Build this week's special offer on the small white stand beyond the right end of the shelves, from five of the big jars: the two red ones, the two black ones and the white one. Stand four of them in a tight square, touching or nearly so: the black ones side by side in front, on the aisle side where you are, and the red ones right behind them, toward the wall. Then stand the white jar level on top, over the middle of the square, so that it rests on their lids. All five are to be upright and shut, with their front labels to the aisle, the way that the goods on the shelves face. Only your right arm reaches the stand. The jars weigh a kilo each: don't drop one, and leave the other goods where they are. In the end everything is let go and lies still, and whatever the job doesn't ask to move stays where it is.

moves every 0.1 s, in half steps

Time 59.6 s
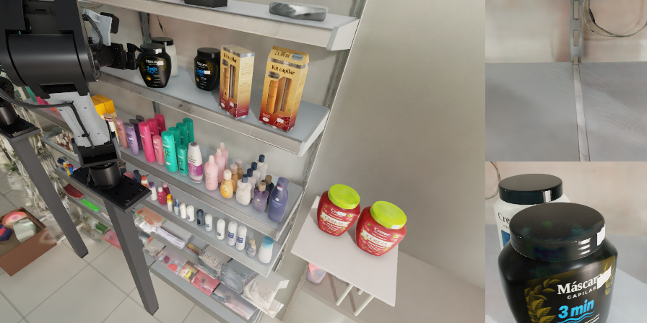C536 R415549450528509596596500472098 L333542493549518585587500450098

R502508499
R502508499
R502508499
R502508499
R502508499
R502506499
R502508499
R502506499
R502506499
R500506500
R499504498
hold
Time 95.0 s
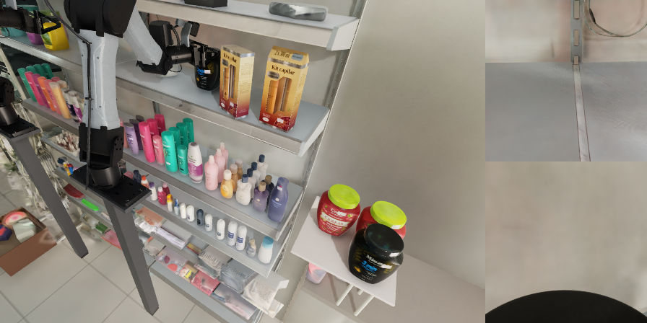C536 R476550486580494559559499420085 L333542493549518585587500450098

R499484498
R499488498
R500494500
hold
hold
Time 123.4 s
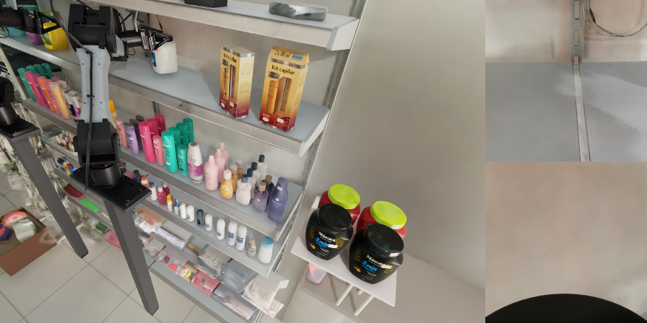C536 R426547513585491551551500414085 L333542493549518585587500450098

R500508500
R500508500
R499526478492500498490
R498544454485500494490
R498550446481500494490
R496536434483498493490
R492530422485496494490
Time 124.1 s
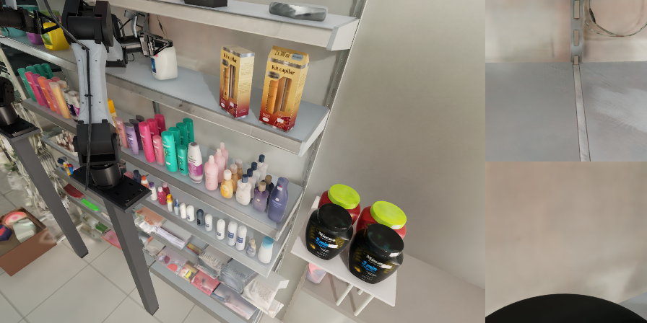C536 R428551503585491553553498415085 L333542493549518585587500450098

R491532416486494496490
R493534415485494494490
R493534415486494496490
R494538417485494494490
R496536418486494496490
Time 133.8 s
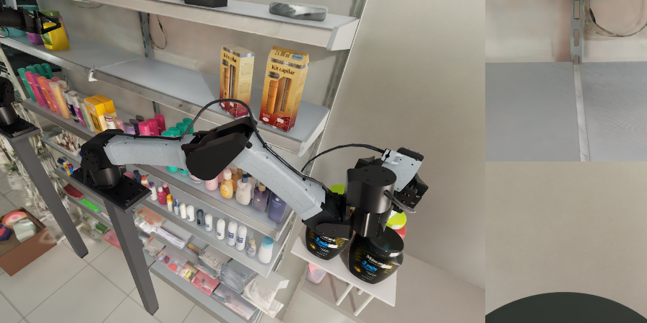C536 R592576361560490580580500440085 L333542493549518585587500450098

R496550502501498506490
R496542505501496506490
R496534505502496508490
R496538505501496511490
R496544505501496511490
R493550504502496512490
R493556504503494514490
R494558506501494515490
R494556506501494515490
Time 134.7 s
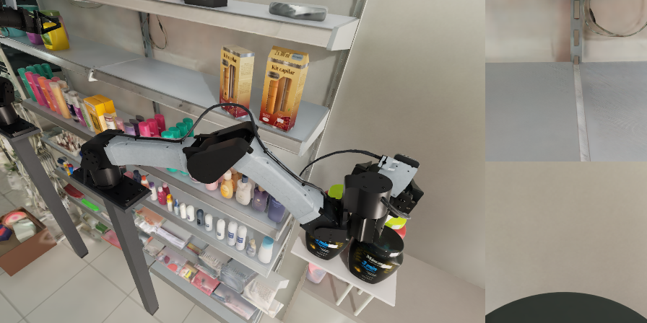C536 R592579361560491580580501440085 L333542493549518585587500450098

R494556506503494514490
R492556507503494514490
R492556507503496514490
R493556504503496514490
R493554504503496514490
R493554504503496514490
R493552504502496512490
R493550504502496512490
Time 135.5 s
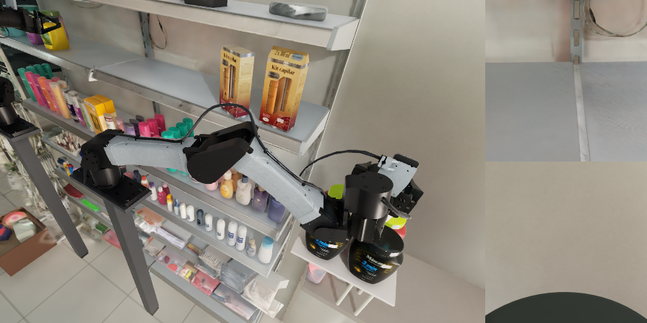C536 R592579361559491580581500441085 L333542493549518585587500450098

R495550503503496514490
R495550503503496514490
R495548503502498512490
R496546505502498512490
R495546503504498512490
R496544502504498512490
R498544501503498514490
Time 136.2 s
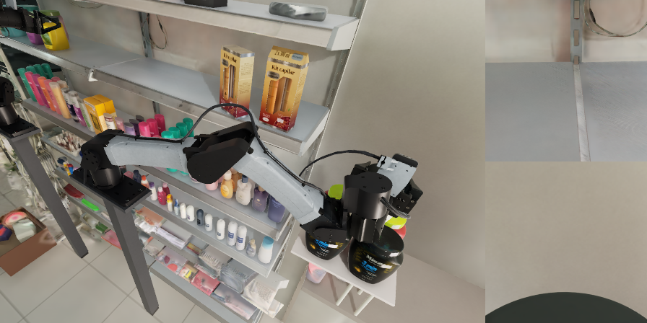C536 R592579361559491580581499441085 L333542493549518585587500450098

R498498501500500500514
R498450501495500487514
R498440501496500488511
R500426500495502487500
R492386498495504487500
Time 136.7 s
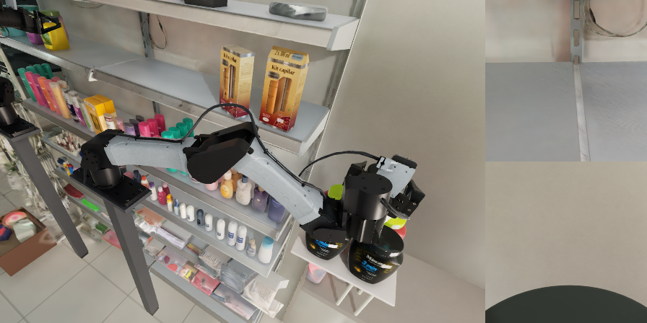C536 R592580361558492581581501442098 L333542493549518585587500450098

R486346496493506488500
R487348498493504483500
R490358499490504473500
R477384494489512479500
R460404490488518486500
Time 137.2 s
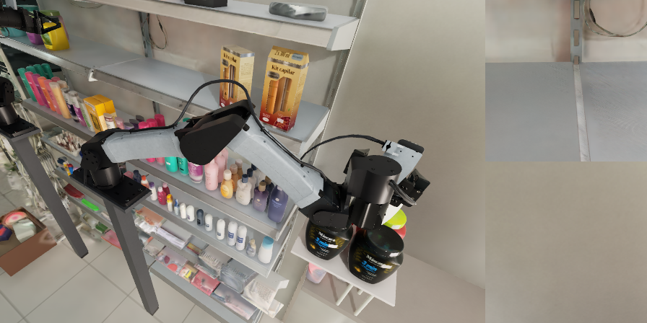C536 R589572362561495579580505440098 L333542493549518585587500450098

R441408484484530488500
R428410475481538490500
R445416473479536486500
R447422465477540487500
R441434462477544492500
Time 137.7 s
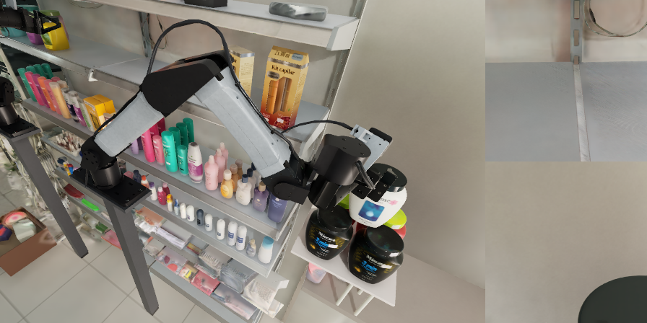C536 R575572362573506569568509427098 L333542493549518585587500450098

R450436466481538490500
R448430462479540491500
R438436461479542495500
R448436462481536494500
R450428461480538493500
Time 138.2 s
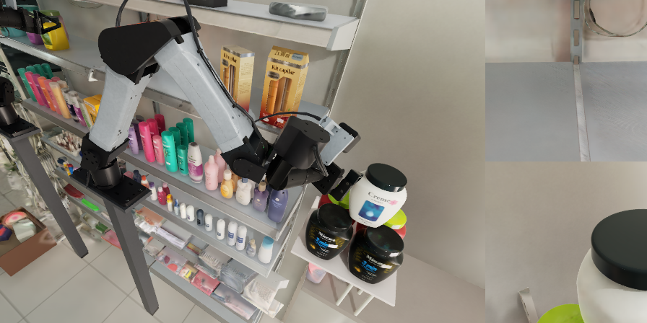C536 R562573359583519552551510415098 L333542493549518585587500450098

R448434462481538494500
R444438464484538495500
R468432470485528490500
R474434473485524490500
R472442477486522491500
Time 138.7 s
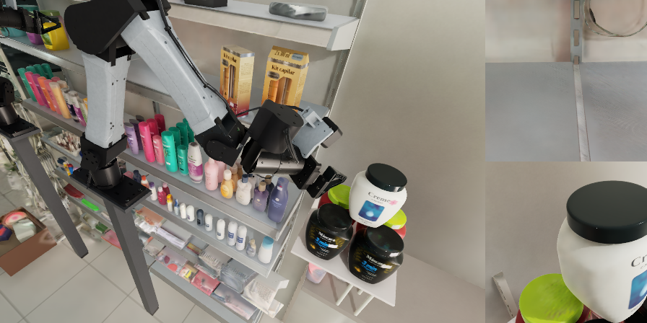C536 R553573356589527536536508407098 L333542493549518585587500450098

R469442480486520491500
R475436484487518489500
R479436486489516488500
R479440486490514490500
R480444488491512491500
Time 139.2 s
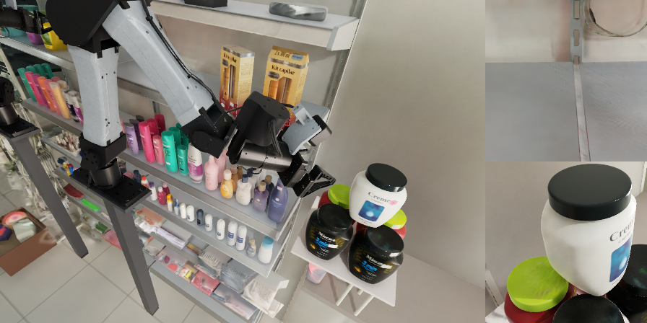C536 R548572353591531528527507404098 L333542493549518585587500450098

R481442490490512490500
R487440493491508487500
R490442494491508487500
R489444497492506489500
R490444499493506488500
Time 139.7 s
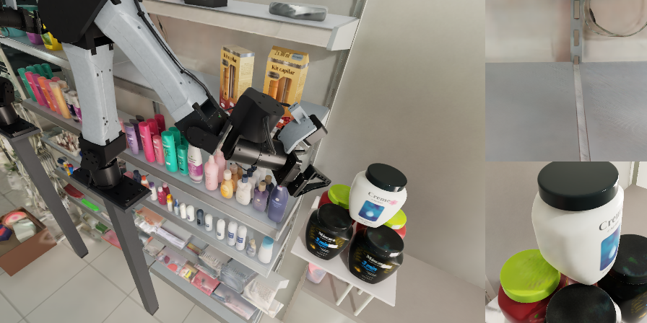C536 R546572352591533523522507403098 L333542493549518585587500450098

R493442499492504486500
R496442500492502486500
R498442501492502486500
R498442501492502486500
R498442501492502486500
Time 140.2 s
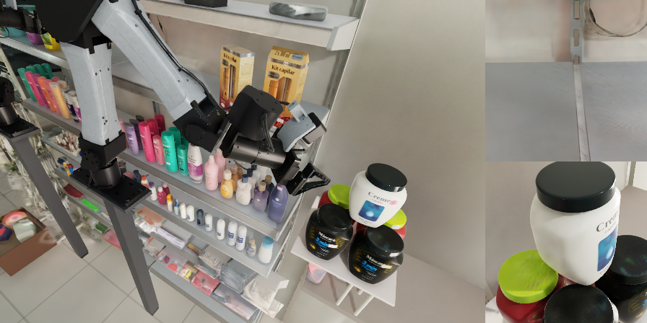C536 R545570352592532522522505402098 L333542493549518585587500450098

R498448501495500487500
R500466500495500491500
R500484500497500495500
R502492499
R502494499
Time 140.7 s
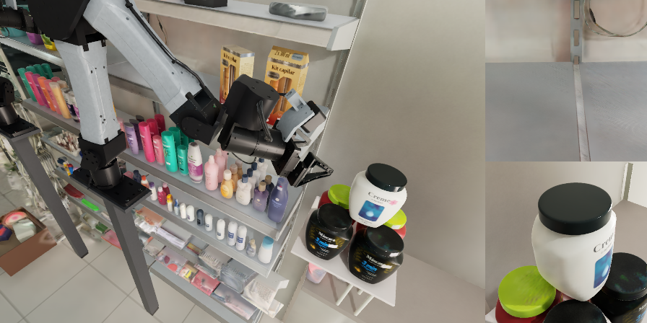C536 R545566352593529521521503402098 L333542493549518585587500450098

R502494499
R500494500
R500496500
hold
hold
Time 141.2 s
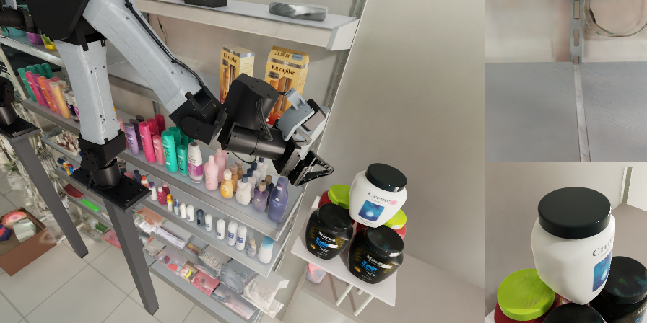C536 R545565352594528521521502402098 L333542493549518585587500450098

hold
hold
hold
hold
hold
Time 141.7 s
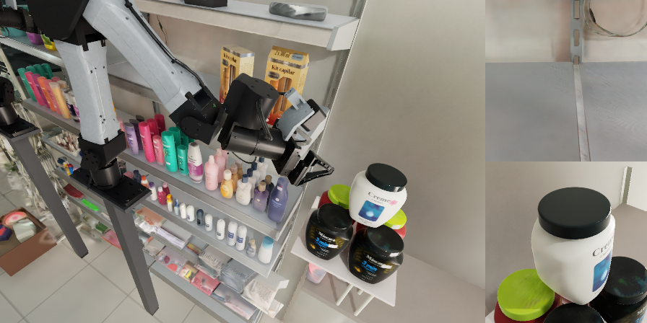C536 R545565352594528521521502402098 L333542493549518585587500450098

hold
hold
hold
hold
hold
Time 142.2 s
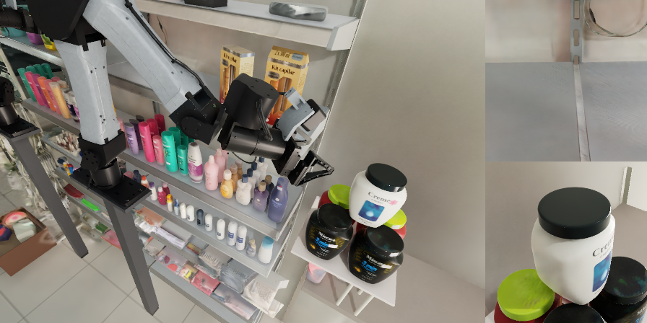C536 R545565352594528521521502402098 L333542493549518585587500450098

done
